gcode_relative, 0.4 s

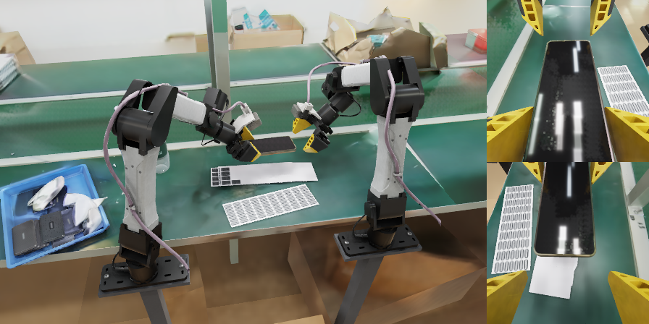R 338 -183 114, -5 68 -73, 100 7 -1, 93. L 327 -27 112, 3 -81 -59, -100 -5 2, 77. Camera -497 141 754, 76 -12 -64, -16 -99 0

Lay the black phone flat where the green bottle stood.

T1 G91 G1 X-5.5 Y32.0 Z-7.0 A0.2 B0.0 C-0.2 S93.8
T2 G91 G1 X0.0 Y0.0 Z-0.1 A0.1 B0.0 C0.0 S65.7
